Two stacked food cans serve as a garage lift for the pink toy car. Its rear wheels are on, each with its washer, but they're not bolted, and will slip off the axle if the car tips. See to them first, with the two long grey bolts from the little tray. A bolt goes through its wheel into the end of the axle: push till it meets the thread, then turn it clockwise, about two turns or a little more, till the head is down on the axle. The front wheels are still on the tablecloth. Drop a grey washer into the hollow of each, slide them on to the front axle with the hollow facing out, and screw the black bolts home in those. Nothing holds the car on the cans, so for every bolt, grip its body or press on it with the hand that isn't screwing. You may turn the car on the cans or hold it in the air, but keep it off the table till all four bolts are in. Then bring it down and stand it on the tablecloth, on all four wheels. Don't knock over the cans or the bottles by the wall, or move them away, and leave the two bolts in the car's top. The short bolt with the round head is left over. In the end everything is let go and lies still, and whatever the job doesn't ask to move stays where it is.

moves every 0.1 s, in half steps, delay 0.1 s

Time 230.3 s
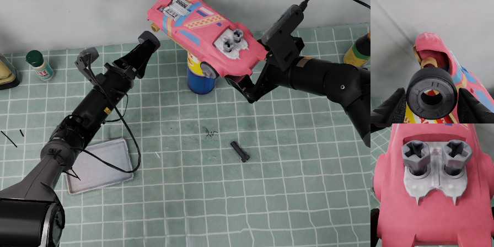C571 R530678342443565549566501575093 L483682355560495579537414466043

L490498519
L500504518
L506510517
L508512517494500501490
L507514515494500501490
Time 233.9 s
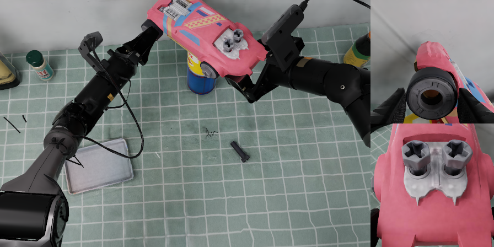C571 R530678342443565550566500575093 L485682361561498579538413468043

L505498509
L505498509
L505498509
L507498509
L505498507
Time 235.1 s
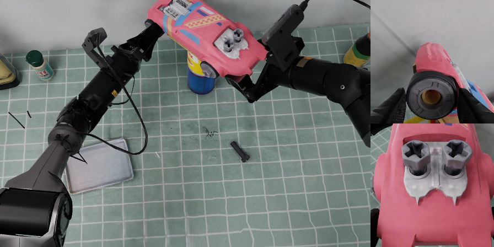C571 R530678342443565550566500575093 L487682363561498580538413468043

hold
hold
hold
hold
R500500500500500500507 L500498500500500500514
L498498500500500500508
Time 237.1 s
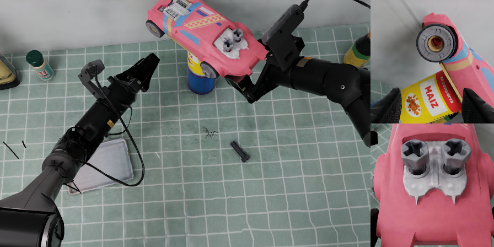C571 R530678342443565550566500575097 L486688346560504580542414473051

R518482484 L577534363500506520500
R524474476 L569532362498506522500
R525464472 L563532361496506522500
R534466459496500498500 L552530370496506522495
R543472448492500495500 L541532379494508522495
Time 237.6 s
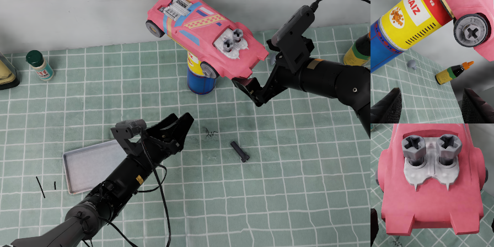C571 R534674339443566550566501575099 L503696314563517576554420473048

R536530433475506490500 L528528396494508520494
R525586428461508482500 L521524410495508516494
R521628422452514475500 L512518433497506512494
R520640417452514471500 L507514448499504510494
R524636414455514468500 L501508470499502506494
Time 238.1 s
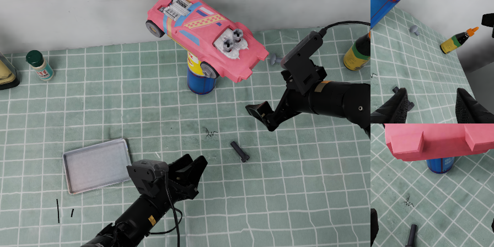C571 R542690325456583535573510568099 L508701298564526572561425473038

R528632412455514466500 L498504484500502504494
R519630423456512458500 L499500490500502502495
R510632433455510450500 L499500492
R475610468465504448495 L499500492
R448588499474500451495 L499498492
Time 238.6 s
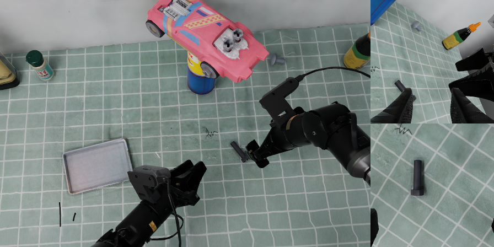C571 R545714311482598511580508560098 L508701297564527572561426473031

R429556526487496465494 L501500494
R429536531494494475494 L500500496
R446522523498496484494 L502500496
R460514514499496488494
R477506506501498492494
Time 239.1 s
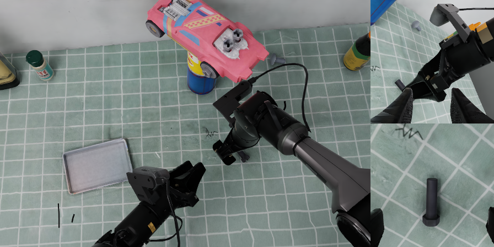C571 R532726314503600503579496561088 L507701296564527572561426473031

R488500503500498496494
R494498501500498498494
R496496502500498500494
R496496500500498500494
R494496499502498500494
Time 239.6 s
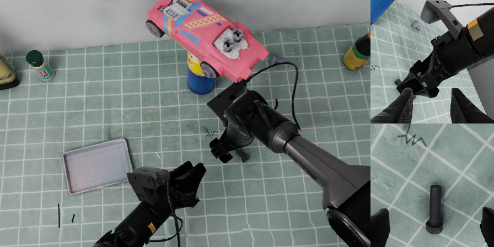C571 R531727315505600502579495561077 L507701296564527572562426473031

R496496500502498500494
R498498502500498500494
R498498502500500500494
R498498502500500500494
R500500500500500500494
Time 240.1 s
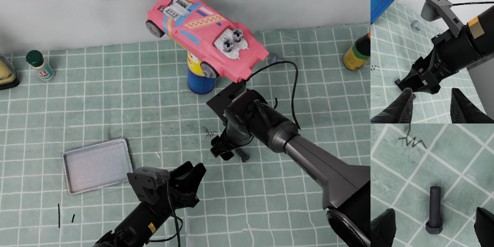C571 R531726315505600503579495562067 L507701296564527572562426473031

R500502498500500500494
R500502498500500500494
R500502498500500500494
R502502500500500500494
R502502500500500500494
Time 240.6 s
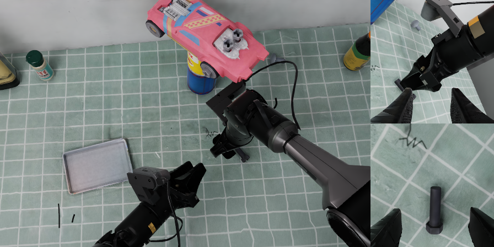C571 R530726315505600503579495562056 L507701296564527572562426473031

R502502500500500500494
R500502498500500500494
R500502498500500498494
R502500498500500498494
R502500498500500500494
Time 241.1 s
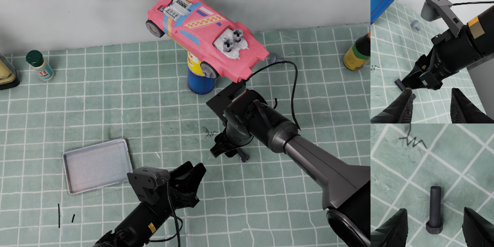C571 R530726315505600503578494562045 L507701296564527572562426473031

R500500500500500500494
R500500500500500500494
R500498500500500500494
R500498502500500500494
R500500502500500500494
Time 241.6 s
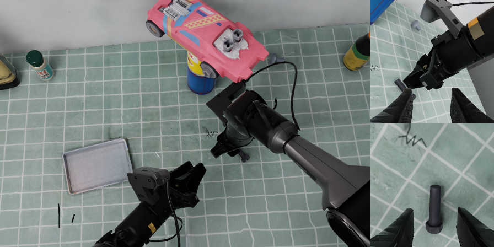C571 R531726315505600503578494562035 L507701296564527572562426473031

R498500502500500500494
R498498502500500500494
R498500502500500500494
R498500502500500500495
hold
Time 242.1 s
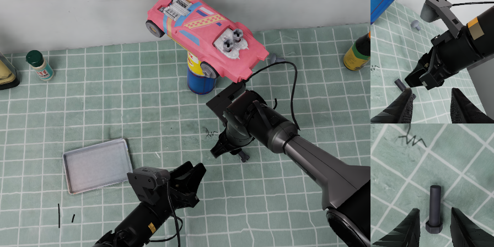C571 R531727315505600503578494562024 L507701296564527572562426473031

hold
hold
hold
hold
R502516502500504500500
R504532504500506500500
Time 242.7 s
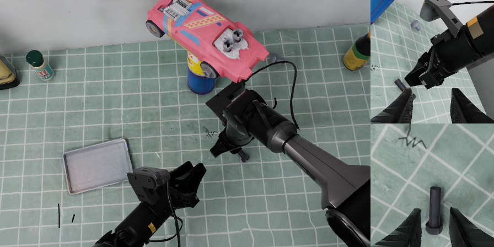C571 R531727315505600503578494562023 L507701296564527572562426473031

R503544506500508502500
R504550504500508502500
R504548504
R504542504
R504532504
